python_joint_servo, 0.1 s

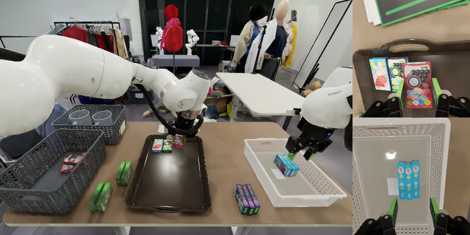R joints -3 -18 -6 -150 -1 138 -7, 431 -472 97, 8 0 -100, 2 -100 0, 58. L joints -21 38 -26 -81 36 112 -54, 582 -9 59, 18 21 -96, -2 -98 -21, 45. Camera -17 0 532, 86 0 -51, 1 -100 0
right.servo_j([-0.045, -0.315, -0.103, -2.610, -0.012, 2.400, -0.127])
right.gripper.move(0.058)
left.servo_j([-0.367, 0.666, -0.448, -1.422, 0.622, 1.962, -0.943])
left.gripper.move(0.045)

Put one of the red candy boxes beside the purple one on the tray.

left.servo_j([-0.383, 0.691, -0.431, -1.424, 0.636, 1.985, -0.987])
left.gripper.move(0.044)
